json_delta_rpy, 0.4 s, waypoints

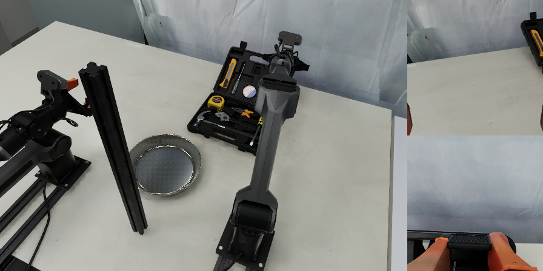R 661 -224 141, 84 0 -54, -1 -100 -2, 28. L 164 276 209, 97 -15 -18, -16 -98 -7, 100. Camera -360 -310 797, 62 25 -74, 39 -92 2

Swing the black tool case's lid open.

{"right": {"position": {"x": 26.7, "y": -4.0, "z": -46.1}, "rotation": {"roll": -1.3, "pitch": -0.9, "yaw": 0.4}, "grip": 0.24}}
